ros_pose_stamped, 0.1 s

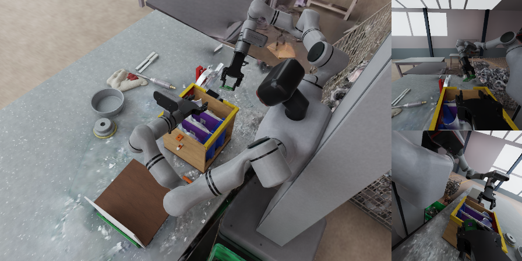R 282 -112 290, -15 83 -54, 86 38 34, 41. L 329 46 312, -3 -94 -35, -100 4 0, 57. Camera -27 595 1090, 31 -46 -83, -83 -56 0
right_pose: {position: {x: 0.2825, y: -0.1117, z: 0.2899}, orientation: {x: -0.412, y: -0.775, z: -0.376, w: 0.297}}
right_gripper: {position: 0.0412}
left_pose: {position: {x: 0.3286, y: 0.0459, z: 0.3116}, orientation: {x: 0.570, y: -0.591, z: 0.397, w: 0.412}}
left_gripper: {position: 0.0566}

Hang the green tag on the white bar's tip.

right_pose: {position: {x: 0.2889, y: -0.0975, z: 0.3036}, orientation: {x: -0.443, y: -0.746, z: -0.387, w: 0.313}}
right_gripper: {position: 0.0000}
left_pose: {position: {x: 0.3284, y: 0.0457, z: 0.3116}, orientation: {x: 0.570, y: -0.591, z: 0.396, w: 0.411}}
left_gripper: {position: 0.0570}
